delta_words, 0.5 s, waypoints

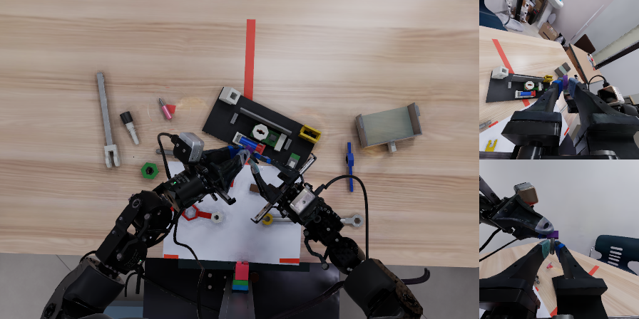R 28 995 70, -69 -35 64, 68 0 73, 7. L 7 976 81, 79 27 55, 57 -62 -53, 9. Camera 1209, 0 100 7, 100 0 0

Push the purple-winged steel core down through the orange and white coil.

R right 1 down 2 near 1 tipaway 0 open 15 L close 9
